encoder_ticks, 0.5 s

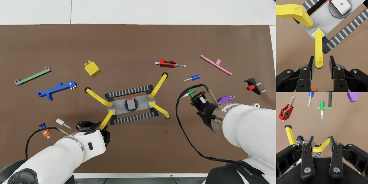R joints 3 -19 18 -131 4 123 79, 462 -214 238, 18 1 -98, -84 -52 -16, 40. L joints -13 -25 -26 -151 -20 144 10, 388 148 144, 22 -18 -96, -50 -86 5, 31. Camera 462 0 748, 11 0 -99, 0 -100 0
2082,1832,2254,561,2091,3443,2952,40,1898,1764,1754,334,1819,3690,2165,31

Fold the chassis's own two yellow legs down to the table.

2083,1864,2373,555,1954,3510,3069,40,1924,1712,1763,369,1817,3585,2060,31
